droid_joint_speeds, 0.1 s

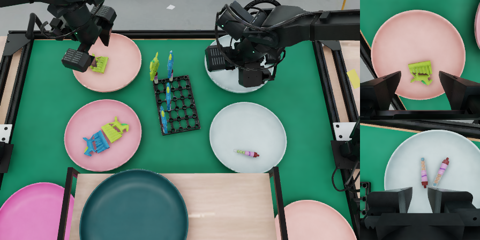R joints -34 102 66 -36 11 -136, 245 -166 61, 34 15 -93, 18 -98 -9, 24. L joints 47 109 83 -59 3 -112, 264 198 74, 2 -9 -100, -93 37 -5, 67. Camera -220 -14 749, 39 -1 -92, -1 -100 0

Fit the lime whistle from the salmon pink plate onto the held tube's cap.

[0.00, -0.02, -0.06, 0.07, 0.04, -0.08, 0.70, 0.00, 0.04, 0.03, -0.05, -0.06, -0.07, 0.15]
